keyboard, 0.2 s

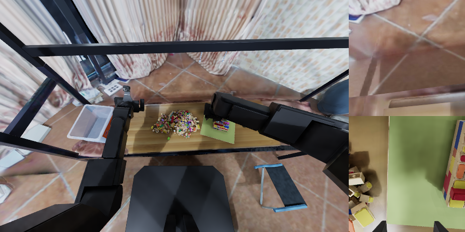R 193 536 287, -1 100 0, 97 1 -23, 33. L -241 505 396, -8 51 86, 99 14 1, 99. Base. Camera 622, 0 87 50, 100 1 0

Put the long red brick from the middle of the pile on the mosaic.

R> a19 f1 L> x1 B 0 0 0.1
